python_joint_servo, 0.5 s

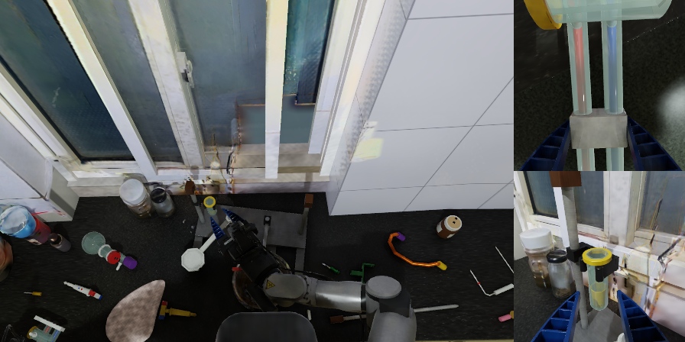R joints -52 -33 79 -98 43 43 11, 479 98 167, 79 59 -15, 60 -80 0, 39. L joints 59 75 25 -77 -60 -52 -8, 74 626 65, 23 -10 -97, -38 -92 1, 52. Camera 45 -24 1316, 45 1 -89, -1 -100 -2
right.servo_j([-0.913, -0.571, 1.373, -1.702, 0.759, 0.756, 0.184])
right.gripper.move(0.039)
left.servo_j([1.032, 1.301, 0.429, -1.340, -1.045, -0.901, -0.143])
left.gripper.move(0.052)

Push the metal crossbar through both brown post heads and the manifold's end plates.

right.servo_j([-0.903, -0.580, 1.371, -1.716, 0.781, 0.772, 0.184])
left.servo_j([1.036, 1.302, 0.436, -1.342, -1.043, -0.900, -0.144])
left.gripper.move(0.012)
